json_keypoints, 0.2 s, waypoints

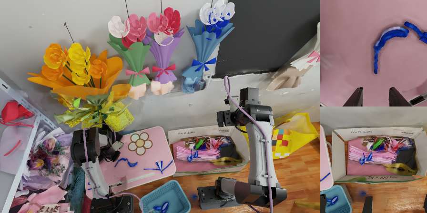R 272 -324 771, 44 -1 -90, -2 -100 0, 90. L 284 309 372, -4 0 -100, -52 -85 2, 24. Camera -93 12 1455, 57 -3 -82, -10 -99 -3
{"right": {"points": [218.5, -323.7, 878.2, 273.0, -269.7, 770.9, 270.4, -379.3, 770.4]}, "left": {"points": [288.3, 309.6, 491.9, 272.0, 290.5, 372.5, 295.1, 327.9, 371.4]}}

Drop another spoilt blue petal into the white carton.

{"right": {"points": [218.4, -323.6, 878.2, 272.9, -269.6, 770.9, 270.3, -379.2, 770.4]}, "left": {"points": [278.7, 309.6, 457.9, 265.9, 292.4, 337.8, 290.1, 328.7, 338.0]}}
